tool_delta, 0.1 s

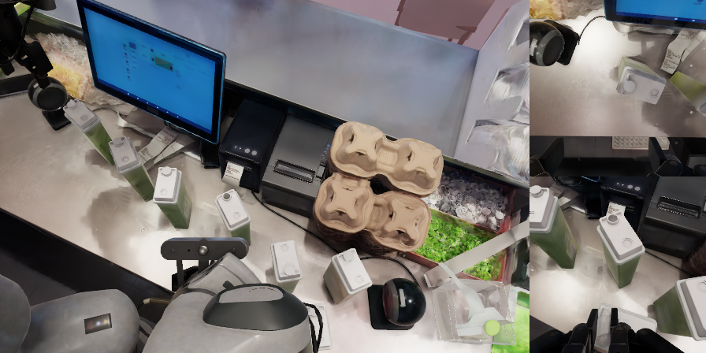R -86 685 157, 0 85 53, 100 1 0, 18. L -495 601 527, -8 98 -18, 92 0 -40, 89. Camera 906, 0 89 45, 100 0 0

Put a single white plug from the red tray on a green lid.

R503497508500502500486 L500500500
